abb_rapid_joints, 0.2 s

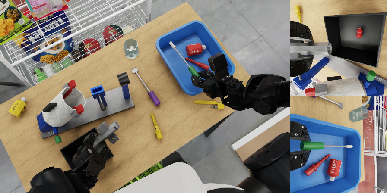R joints -16 -94 65 -123 -93 -10 -32, 388 -414 81, 69 -6 -72, -8 -100 0, 20. L joints -80 47 -95 -137 -110 -60 -30, 376 28 141, 48 -40 -78, 88 17 45, 28. Camera 137 6 1077, 28 -19 -94, -57 -82 0
T_ROB_R: MoveAbsJ [-16.1,-93.6,65.0,-122.9,-92.8,-9.6,-31.7], vmax, fine, tool0;
T_ROB_R: g_MoveTo 19.7;
T_ROB_L: MoveAbsJ [-79.6,47.1,-95.2,-137.3,-109.8,-60.0,-29.5], vmax, fine, tool0;
T_ROB_L: g_MoveTo 27.9;

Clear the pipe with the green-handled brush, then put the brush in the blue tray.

T_ROB_R: MoveAbsJ [-16.0,-89.6,64.6,-118.9,-93.5,-8.1,-31.5], vmax, fine, tool0;
T_ROB_R: g_MoveTo 0.0;
T_ROB_L: g_MoveTo 0.0;
